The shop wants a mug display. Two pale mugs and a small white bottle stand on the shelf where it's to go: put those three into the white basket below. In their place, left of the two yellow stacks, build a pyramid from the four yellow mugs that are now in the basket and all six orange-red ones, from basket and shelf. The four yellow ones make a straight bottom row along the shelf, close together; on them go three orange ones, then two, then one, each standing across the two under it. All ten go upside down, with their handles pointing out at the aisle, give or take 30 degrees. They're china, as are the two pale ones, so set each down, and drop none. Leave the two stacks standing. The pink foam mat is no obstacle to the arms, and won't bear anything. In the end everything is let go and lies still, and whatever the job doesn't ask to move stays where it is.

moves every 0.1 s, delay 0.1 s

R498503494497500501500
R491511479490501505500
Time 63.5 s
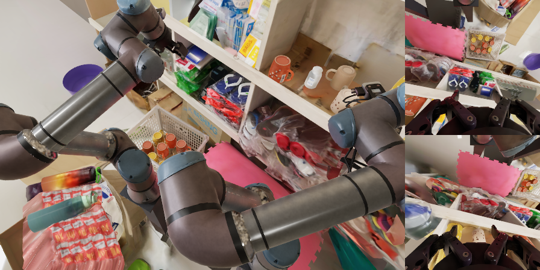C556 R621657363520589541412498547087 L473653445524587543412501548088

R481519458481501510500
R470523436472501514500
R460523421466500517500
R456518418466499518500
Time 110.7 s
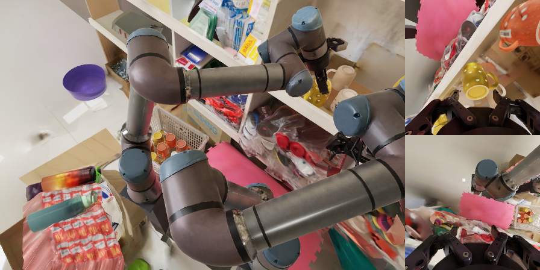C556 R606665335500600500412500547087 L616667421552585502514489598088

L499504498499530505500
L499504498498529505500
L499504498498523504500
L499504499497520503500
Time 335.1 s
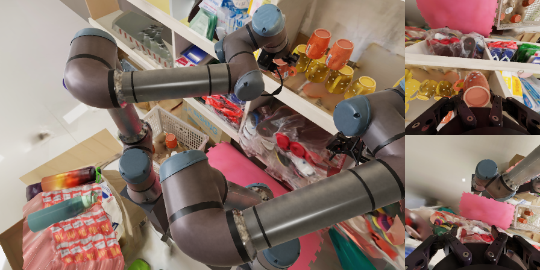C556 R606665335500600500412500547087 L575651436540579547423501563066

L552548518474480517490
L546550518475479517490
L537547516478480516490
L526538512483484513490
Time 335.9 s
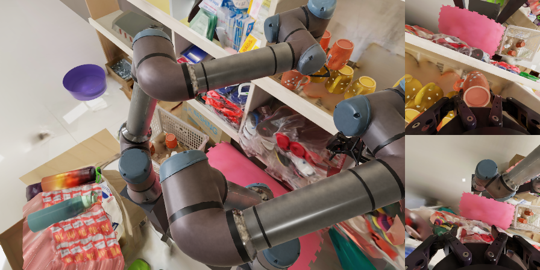C556 R606665335500600500412500547087 L593668443511596525409500541066

L501503500
hold
hold
hold
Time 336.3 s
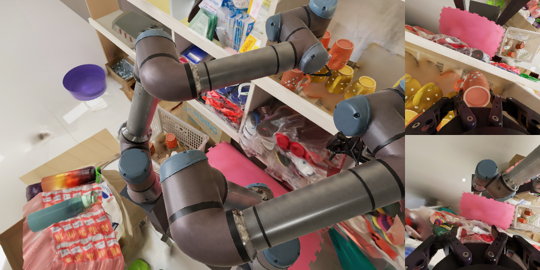C556 R606665335500600500412500547087 L593669443510597523408500540066

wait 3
L500500501
L501501501
hold
L501502501
L500503501
L500503501
L500503501
L500503500
L500503500
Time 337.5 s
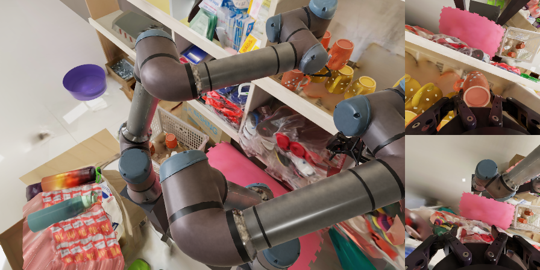C556 R606665335500600500412500547087 L593670443510597523408500540066

L500503500
L500500500
hold
L500499500
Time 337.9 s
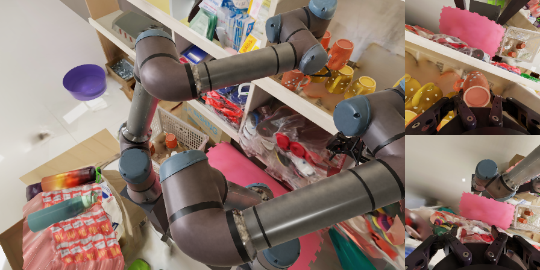C556 R606665335500600500412500547087 L593670443510597523408500540066

L499498499
hold
L499498499500500500523
L500498499500500500523
L500498500500500500523
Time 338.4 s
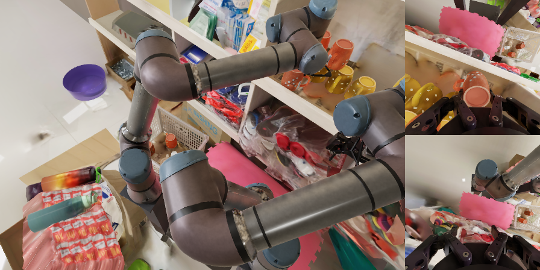C556 R606665335500600500412500547087 L593670443510597523408500540066

L500498500500500500523
L500498501504497499521
L500498502508494498500
L500498502514490497500
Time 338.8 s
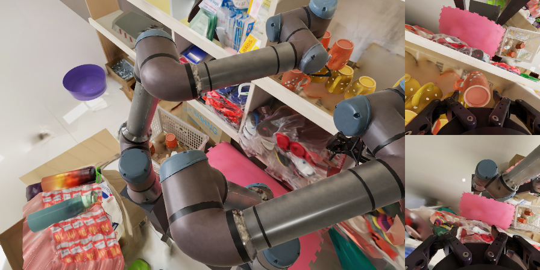C556 R606665335500600500412500547087 L593670443510597524408500539088

L499497503518487496500
L499497503521486496500
L499497503522485495500
L499498503524485495500
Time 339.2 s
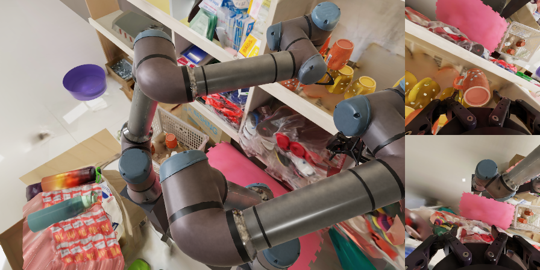C556 R606665335500600500412500547087 L593669444509592538405497530088

L499498503524485494500
L499498503525486493500
L499498503525487493500
L499498502526488492500
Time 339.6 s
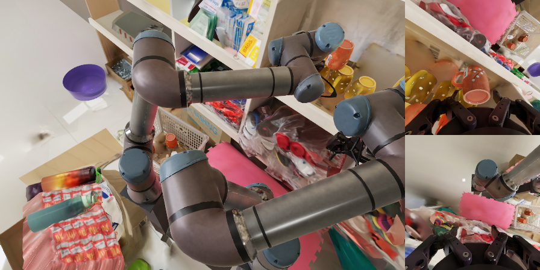C556 R606665335500600500412500547087 L593669445507582557402496517088

L499498502527489492500
L499499501520492494500
L499499500514495496500
L500499500508498498500
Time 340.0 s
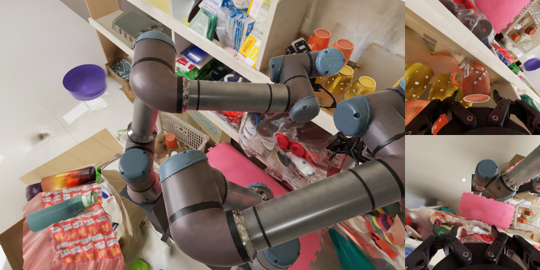C556 R606665335500600500412500547087 L593669446505570572400499508088

L500499500504499499500
hold
hold
hold
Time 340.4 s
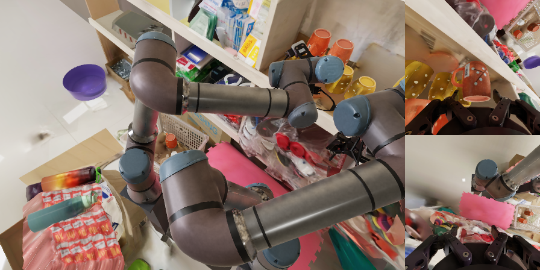C556 R606665335500600500412500547087 L593669446504564576400500506088

hold
hold
hold
L500500499500500500460
L500500500500500500460
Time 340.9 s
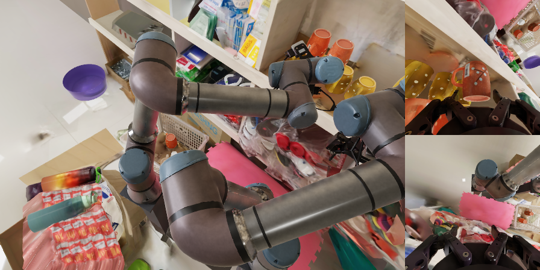C556 R606665335500600500412500547087 L593668446504564577400500506088

L500500499500500500460
hold
L500500500500500500460
L500500500500500500460
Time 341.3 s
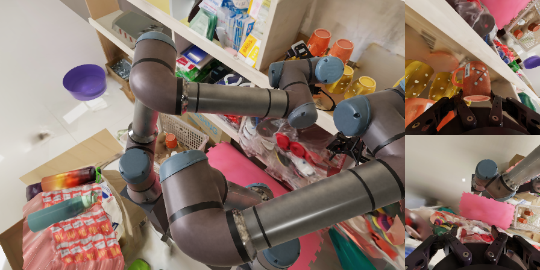C556 R606665335500600500412500547087 L593668446505564577400500506066

L503492496498505500460
L506485492497510500460
L511478486496517500490
L516474481495522500490
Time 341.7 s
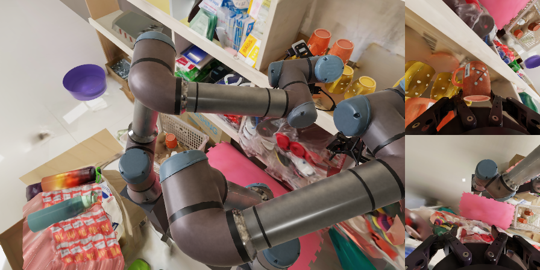C556 R606665335500600500412500547087 L593667445507565576400500509066

L520473478495527500490
L522474476496530499490
L524474475497531498490
L525474475498532497490
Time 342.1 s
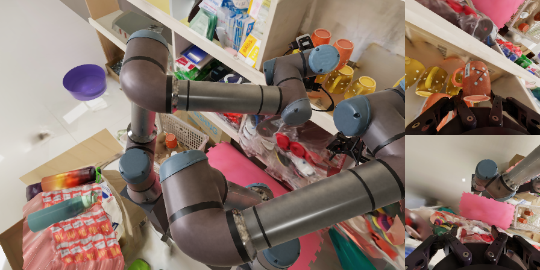C556 R606665335500600500412500547087 L597662441520568571404500526066

L526474475500533496490
L527473475501533495490
L527473476503533494490
L527472477505532494490
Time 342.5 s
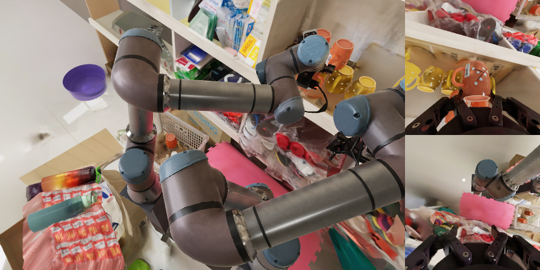C556 R606665335500600500412500547087 L604656434542568560416504554066

L526471477506532493490
L526471478507531492490
L525471479508531491490
L525471480509530490490
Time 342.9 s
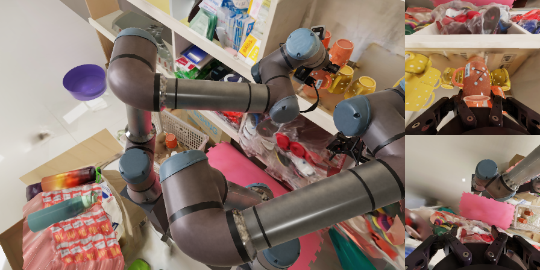C556 R606665335500600500412500547087 L610650429558564550431505572066

L524471481511530489490
L524471482511529488490
L523472483512528487490
L523475484513528487490
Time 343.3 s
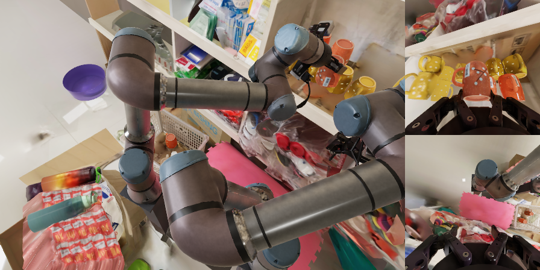C556 R606665335500600500412500547087 L617642423576554536455503589066

L522477486513527486490
L521479487514526486490
L515485491510519489490
L510490494507513492490
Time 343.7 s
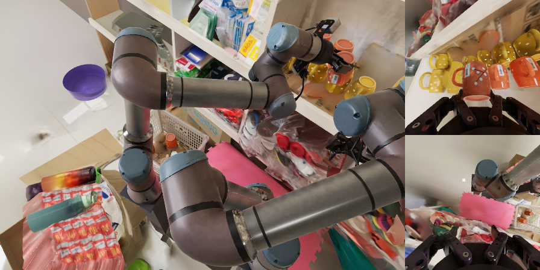C556 R606665335500600500412500547087 L622636419588542522476497597066

L506495498504507496490
L503498499502504498490
hold
hold
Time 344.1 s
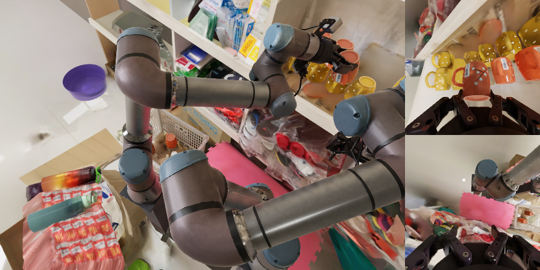C556 R606665335500600500412500547087 L624635418591537517485494599066

hold
hold
hold
hold
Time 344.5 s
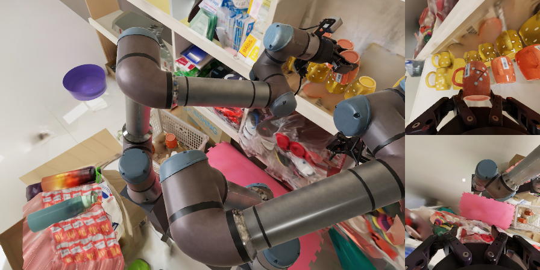C556 R606665335500600500412500547087 L624635418592537516485494599066

hold
L503501501
L512502503501502503490
L525504505502506507490
L539507508502511512490
L550511512502516515490
L556514516502519518490
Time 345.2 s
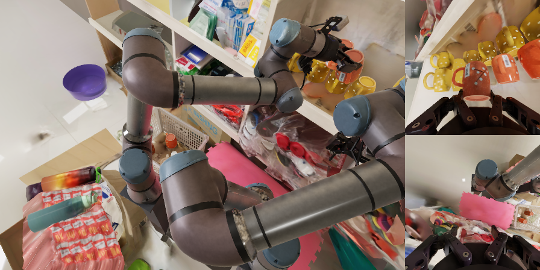C556 R606665335500600500412500547087 L629635420590541513490492599066

L556517519500522519490
L551519521499523518490
L543519522497524517490
L533519522495523515490
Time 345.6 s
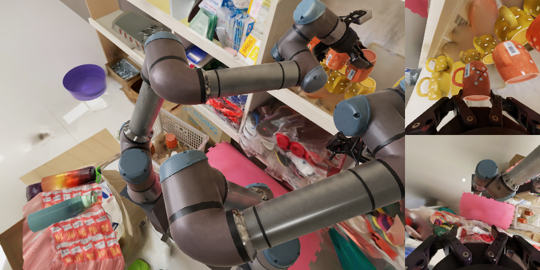C556 R606665335500600500412500547087 L642638423585553500506491599066

L524517521494520513490
L515515518494517510490
L509511513495512507490
L504507508497508504490
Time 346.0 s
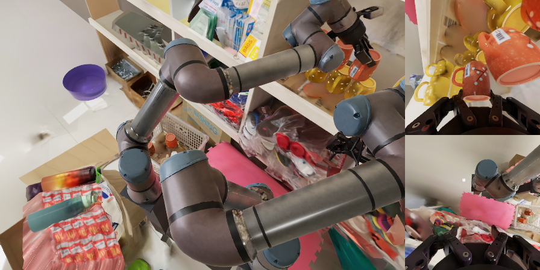C556 R606665335500600500412500547087 L650643429576563481526497596066

L502505504498505503490
L501503502499503501490
L500502501
hold
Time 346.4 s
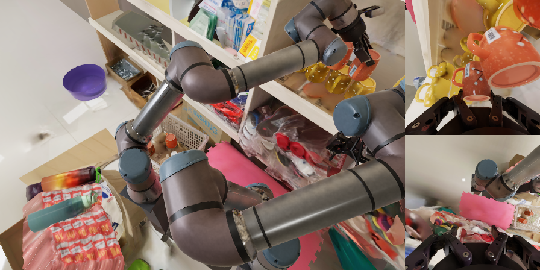C556 R606665335500600500412500547087 L651644431573564476531500595066

hold
hold
hold
hold
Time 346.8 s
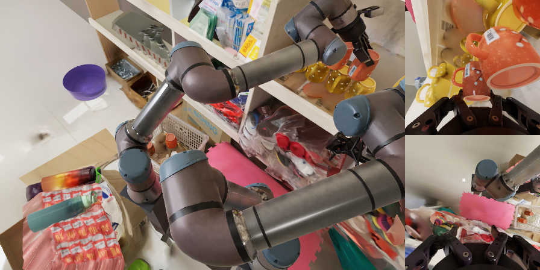C556 R606665335500600500412500547087 L651644431573564476532500595066

hold
L501501500
hold
L501501500
L501502500
L501502499
L501502499
L500502499
L500502499
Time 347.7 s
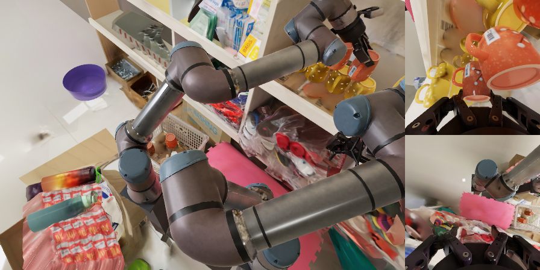C556 R606665335500600500412500547087 L651645431573564476532500595066

L500502500
L500500500
hold
L500499500
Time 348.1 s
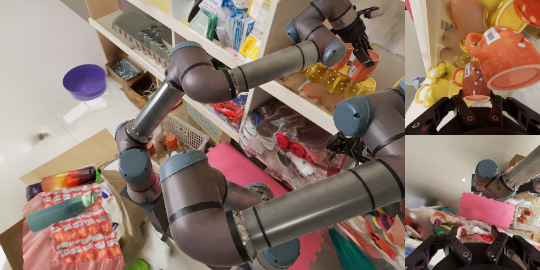C556 R606665335500600500412500547087 L651645431573564476532500595066

hold
hold
hold
L500499500500500500519
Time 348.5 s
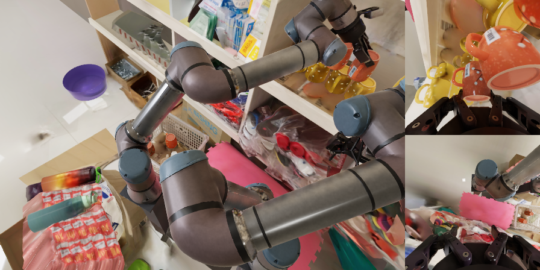C556 R606665335500600500412500547087 L651645431573564476532500595066

L500499500500500500519
L500500500500500500519
L500500500500500500519
L498495500504502496518
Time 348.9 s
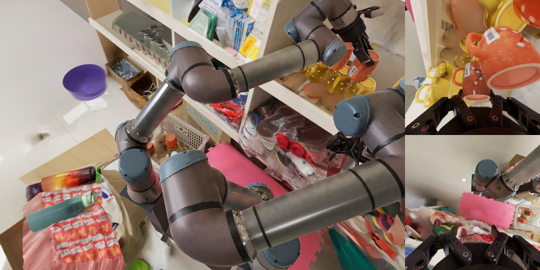C556 R606665335500600500412500547087 L651645431573564476532500595075

L495490499507504493500
L494487497512506489500
L493483495517507486500
L492484494520508483500
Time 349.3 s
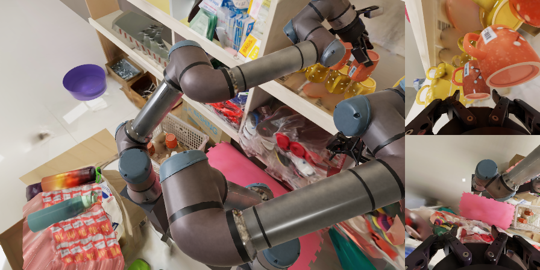C556 R606665335500600500412500547087 L651644431574563476534496594084

L491485492523508482500
L490486491525507481500
L489486490526507481500
L488486491526505481500
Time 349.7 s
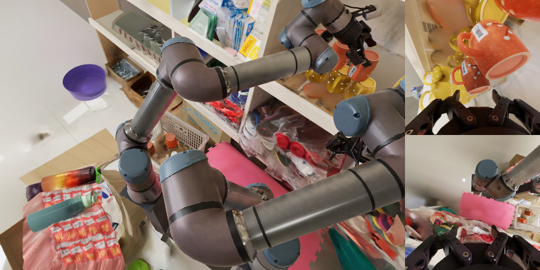C556 R606665335500600500412500547087 L649640429582554482538472588084

L488485491526503482500
L490488493519502486500
L493491495513501491500
L495494497507500495500
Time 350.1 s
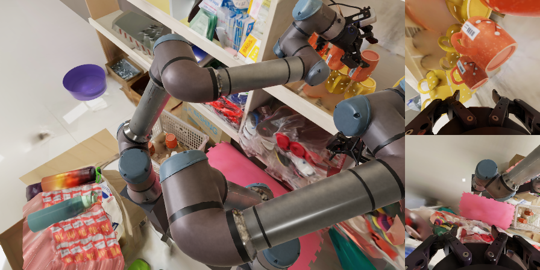C556 R606665335500600500412500547087 L647637427589545490535449579084

L497497499504500497500
L498498499
L498498500
L498499500
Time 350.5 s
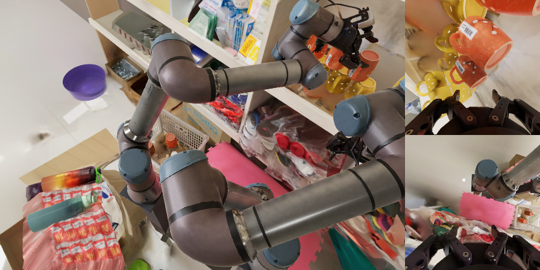C556 R606665335500600500412500547087 L646636427590543492534445576084

hold
hold
hold
hold
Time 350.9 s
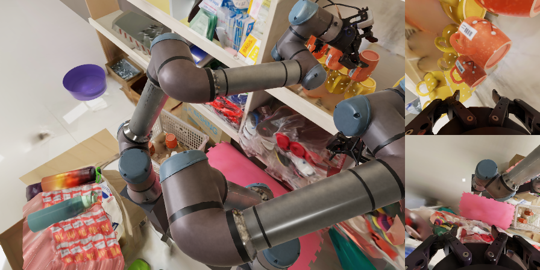C556 R606665335500600500412500547087 L645636426590542492533444576084

hold
L499502500
L493506498500501502500
L484513496501502503500
L471521493503503505500
L458531490504504507500
L444540486505505508500
L431549483506507509500
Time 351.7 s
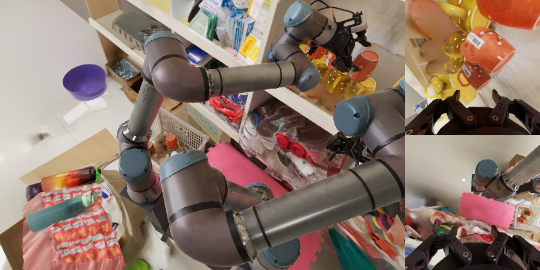C556 R606665335500600500412500547087 L639641425588546491537444574084

L419558479506508510500
L407566475507509511500
L396574471507510512500
L418558477505508509500
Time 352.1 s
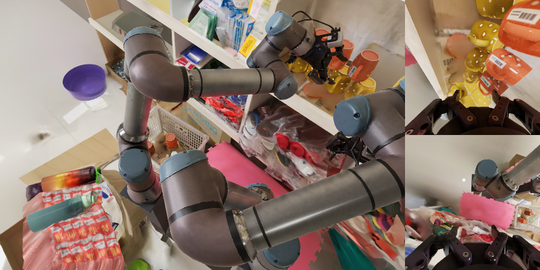C556 R606665335500600500412500547087 L621654420583554488546444569084

L411563475505508510500
L405567472505509510500
L393576468505510511500
L413561474504508508500
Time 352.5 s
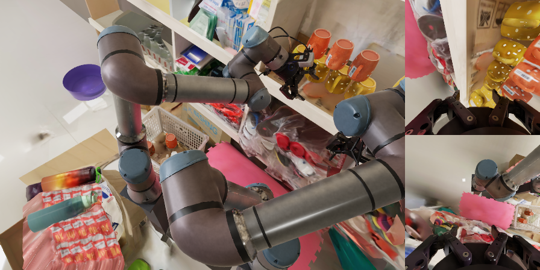C556 R606665335500600500412500547087 L599669413577561485556445563084

L408565471504509508500
L405567470503509508500
L399571467503509509500
L420556474502507507500
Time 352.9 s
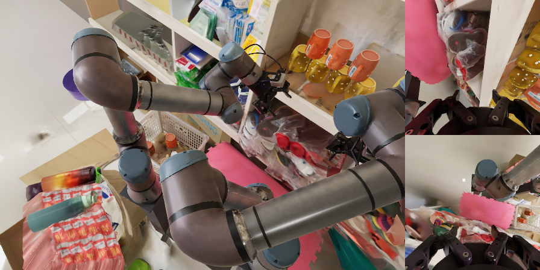C556 R606665335500600500412500547087 L576685406571567481564448556084

L421556474502507507500
L425553475502507506500
L428551476502507505500
L436546478502506505500
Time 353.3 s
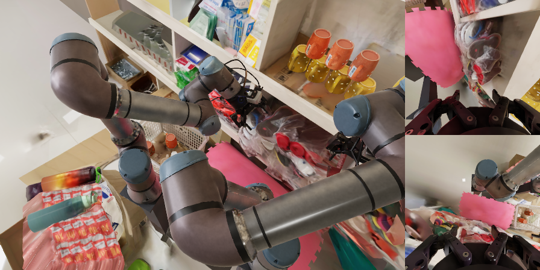C556 R606665335500600500412500547087 L556699399566572478571451551084

L451535483501505504500
L468523489501503502500
L481514493
L490507497
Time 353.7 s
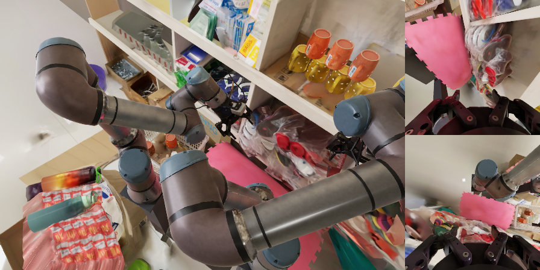C556 R606665335500600500412500547087 L544708395562574476574453548084

L495503498
L498502499
hold
hold
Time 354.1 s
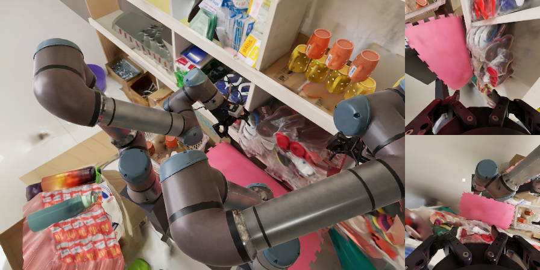C556 R606665335500600500412500547087 L542710394562575476575453547084

hold
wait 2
L499505504499499501500
L495518514497498504500
L488538528494495507500
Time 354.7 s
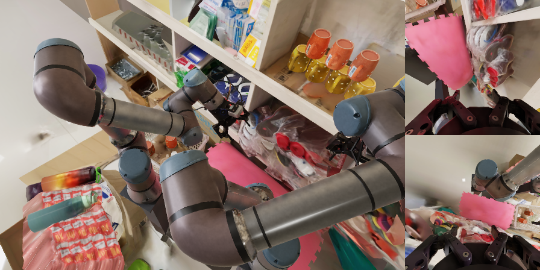C556 R606665335500600500412500547087 L541710394562575476575453547084

L477561545490491511500
L463584559486487514500
L446603568481483516500
L453584554484486513500
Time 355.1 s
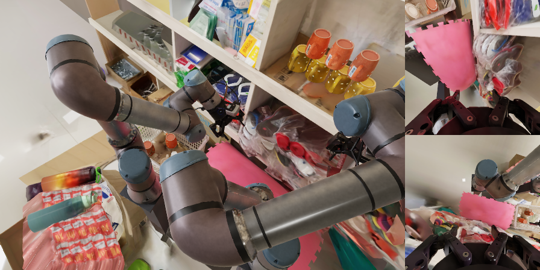C556 R606665335500600500412500547087 L538720401558577475575461553084

L439593552481483512500
L425600547477481511500
L438580536481484508500
L425587531478481507500
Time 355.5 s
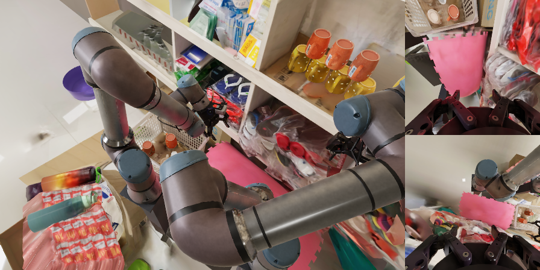C556 R606665335500600500412500547087 L522746417553579469569481570084

L417589522475479505500
L408592513473476503500
L426572507478480501500
L429566498478480499500
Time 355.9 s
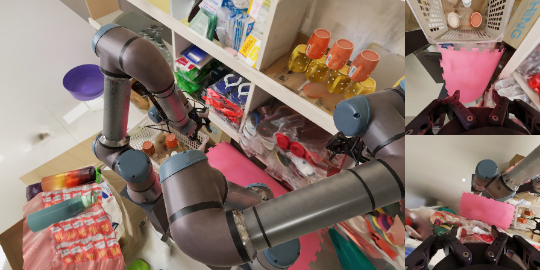C556 R606665335500600500412500547087 L503768423555575463557499582084

L436558492480481498500
L443550489482482497500
L455539489486485498500
L470526491490490498500
